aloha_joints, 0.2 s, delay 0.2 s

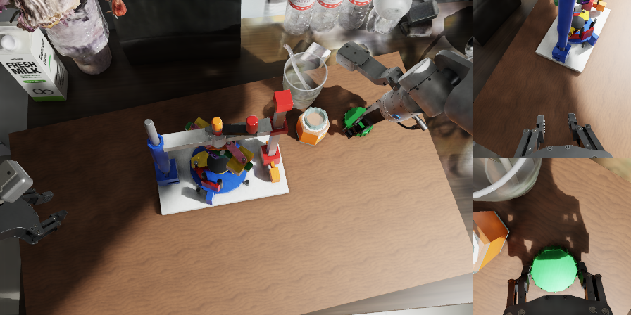R joints 83 50 -118 -71 86 42 10, 505 -317 80, 23 13 -96, 50 -87 0, 63. L joints -110 81 128 -103 -58 19 -42, 420 265 235, 32 -59 -74, -88 -47 0, 33. Camera 169 19 1042, 31 -7 -95, -23 -97 0
[-1.920, 1.422, 2.231, -1.792, -1.012, 0.330, -0.732, 0.45, 1.449, 0.864, -2.056, -1.245, 1.494, 0.737, 0.176, 0.86]

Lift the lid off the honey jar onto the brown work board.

[-1.920, 1.422, 2.231, -1.792, -1.012, 0.330, -0.732, 0.45, 1.449, 0.864, -2.056, -1.244, 1.493, 0.737, 0.177, 1.00]
